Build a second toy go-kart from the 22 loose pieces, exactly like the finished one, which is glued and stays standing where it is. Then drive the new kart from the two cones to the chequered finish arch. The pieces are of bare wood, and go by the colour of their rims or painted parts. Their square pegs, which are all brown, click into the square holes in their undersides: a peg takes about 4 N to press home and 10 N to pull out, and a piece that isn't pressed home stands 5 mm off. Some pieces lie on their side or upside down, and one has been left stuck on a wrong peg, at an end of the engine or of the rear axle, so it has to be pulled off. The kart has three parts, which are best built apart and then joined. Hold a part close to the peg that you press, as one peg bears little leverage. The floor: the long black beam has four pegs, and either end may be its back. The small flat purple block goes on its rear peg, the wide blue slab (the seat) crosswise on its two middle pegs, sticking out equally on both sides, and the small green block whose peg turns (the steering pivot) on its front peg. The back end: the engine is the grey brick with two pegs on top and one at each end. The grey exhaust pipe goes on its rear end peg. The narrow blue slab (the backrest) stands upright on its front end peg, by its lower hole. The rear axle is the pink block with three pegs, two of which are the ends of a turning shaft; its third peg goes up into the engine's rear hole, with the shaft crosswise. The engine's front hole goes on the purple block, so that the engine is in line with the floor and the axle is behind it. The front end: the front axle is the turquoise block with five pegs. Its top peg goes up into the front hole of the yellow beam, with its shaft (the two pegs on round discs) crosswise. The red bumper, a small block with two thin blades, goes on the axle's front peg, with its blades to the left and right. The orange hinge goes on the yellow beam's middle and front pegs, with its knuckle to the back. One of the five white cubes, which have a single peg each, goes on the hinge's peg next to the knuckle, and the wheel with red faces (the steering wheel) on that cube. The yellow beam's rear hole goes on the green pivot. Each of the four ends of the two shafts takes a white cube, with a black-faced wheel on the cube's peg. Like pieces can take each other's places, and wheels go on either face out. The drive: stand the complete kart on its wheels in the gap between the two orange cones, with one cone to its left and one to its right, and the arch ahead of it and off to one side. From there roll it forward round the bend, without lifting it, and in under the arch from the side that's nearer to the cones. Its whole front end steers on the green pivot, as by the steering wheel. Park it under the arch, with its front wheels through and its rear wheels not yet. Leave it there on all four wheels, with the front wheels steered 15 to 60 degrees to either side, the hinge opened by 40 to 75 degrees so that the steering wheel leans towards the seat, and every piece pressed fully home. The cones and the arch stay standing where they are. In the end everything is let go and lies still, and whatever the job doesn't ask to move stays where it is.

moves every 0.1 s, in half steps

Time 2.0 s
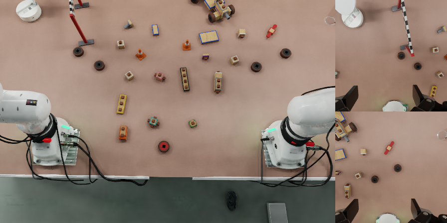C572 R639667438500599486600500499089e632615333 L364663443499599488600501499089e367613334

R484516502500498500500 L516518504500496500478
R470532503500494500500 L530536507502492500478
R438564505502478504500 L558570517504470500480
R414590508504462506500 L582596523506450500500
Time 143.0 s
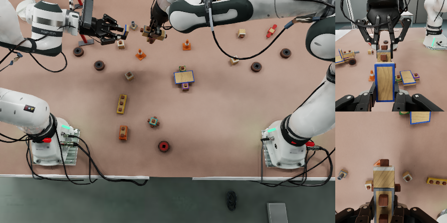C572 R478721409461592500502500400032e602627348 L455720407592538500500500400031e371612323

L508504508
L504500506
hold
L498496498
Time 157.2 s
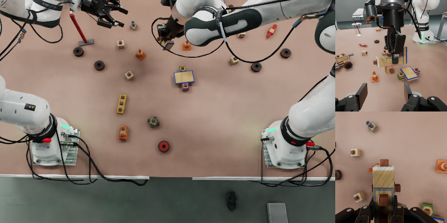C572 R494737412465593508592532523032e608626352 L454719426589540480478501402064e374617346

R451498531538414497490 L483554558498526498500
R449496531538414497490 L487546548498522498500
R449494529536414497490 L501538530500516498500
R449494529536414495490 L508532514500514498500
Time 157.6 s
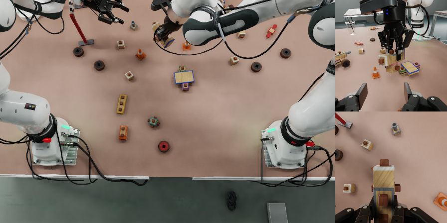C572 R490739416465593511573520565032e607631357 L454726434588539473471500404064e375624360

R449492529534422495490 L516528498500512498500
R449492529530428495490 L524524488500510498500
R449492529526438496490 L524520484500508500500
R449492529522448496490 L522518486500506500500
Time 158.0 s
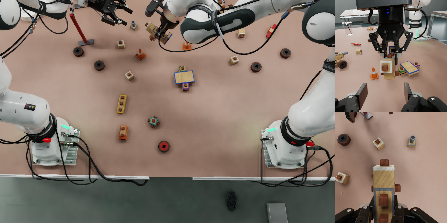C572 R486741421464592513546505589032e606635363 L457728433587539470468500405064e376626363

R448492527516462498490 L514514492
R448492525510474498490 L506512498
R454490515506484500490 L502512500
R464488509504490500490 L500512502
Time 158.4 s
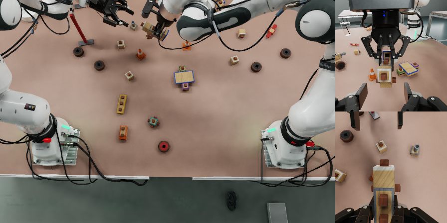C572 R483742424464592513535501594032e604639366 L458729432587539469467499406064e377626363

R472486505504494500490 L500510500
R478484502 L500508500
R480484502
R482484502
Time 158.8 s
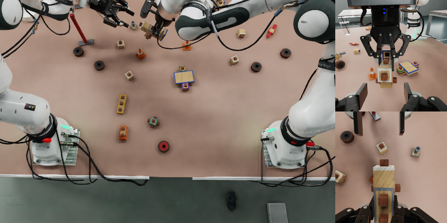C572 R481742424464592513533500594032e603640367 L458730432587539469467500406064e377627364

R484486500
R490492500
R496498502
hold
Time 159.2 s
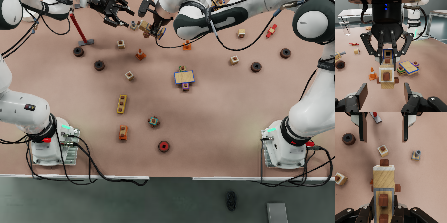C572 R479740425464592513533499595032e602640366 L458730432587539469467500406064e377627364

hold
hold
hold
hold
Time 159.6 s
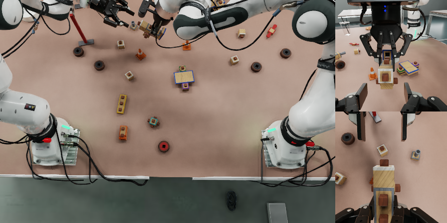C572 R480741425464592513533499595032e602640367 L458730432587539469467500406064e377627364

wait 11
L514500496
L528502491
L542506489
L550508489
L554514489
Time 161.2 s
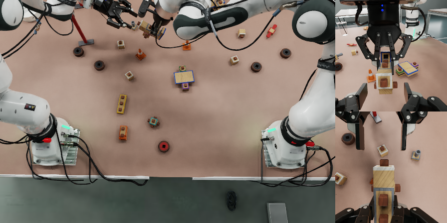C572 R479740425464592513532499595032e602640367 L463731430586540468464501407064e378627364

L552516491
L546518495498494498500
L538518495496494498500
L534518497496494498500
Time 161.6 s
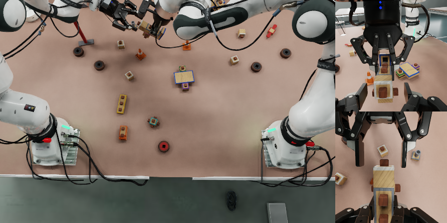C572 R479740425464592513532499595032e602640367 L468732428585540467464501407064e380627364

L530516499496494498500
L528514501498492498500
L528514501498494496500
L528514499498494496500
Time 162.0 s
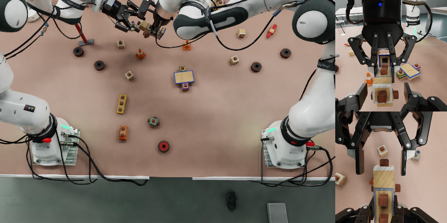C572 R479740425464592513533499595032e602640367 L471733427586540468464501407064e381628364

L524514500498494496500
L522514502498494498500
L520512504498494498500
L516510504498494496500
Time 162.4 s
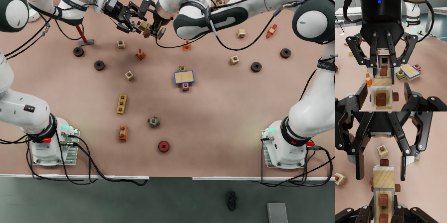C572 R479740425463592513533499595032e602640367 L472734427586540468465500407064e381628364

L514508504498494496500
L514508506498494496500
L512508506498494496500
L512506506500494496460
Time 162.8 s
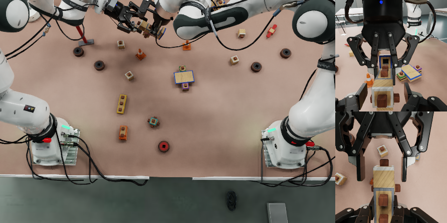C572 R479740425463592513533499595032e602640367 L473734427586539469466500406063e381628365

L510508502500496498460
L506506500500498500460
L502504500500500500460
L498500500500500500468
